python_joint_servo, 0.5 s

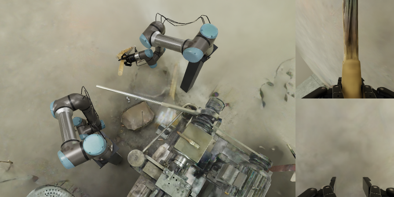R joints -111 27 81 -196 -103 119, -344 -442 147, 12 20 -97, -65 76 7, 52. L joints 277 29 64 -238 -57 -72, -554 147 331, -61 -62 -49, 72 -18 -67, 31. Camera 335 -424 2389, -21 22 -95, 72 69 0
right.servo_j([-1.941, 0.476, 1.420, -3.420, -1.797, 2.084])
right.gripper.move(0.052)
left.servo_j([4.839, 0.499, 1.124, -4.147, -0.999, -1.249])
left.gripper.move(0.031)

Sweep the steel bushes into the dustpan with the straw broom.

right.gripper.move(0.053)
left.servo_j([5.087, 0.507, 1.119, -4.147, -1.001, -0.754])
left.gripper.move(0.000)
